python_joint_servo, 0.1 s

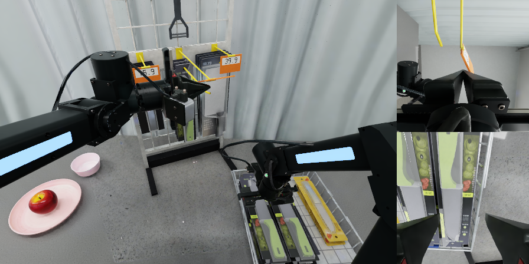R joints 10 97 50 -32 3 7, 303 -207 143, 19 -1 -98, -5 100 -2, 67. L joints -22 87 72 12 50 91, 358 -32 517, 31 -95 -2, 2 -1 100, 0. Camera -57 3 709, 80 -4 -60, -6 -100 -1
right.servo_j([0.174, 1.698, 0.867, -0.552, 0.046, 0.120])
right.gripper.move(0.067)
left.servo_j([-0.385, 1.522, 1.264, 0.217, 0.874, 1.587])
left.gripper.move(0.000)

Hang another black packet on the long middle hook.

right.servo_j([0.077, 1.835, 0.882, -0.639, 0.006, 0.085])
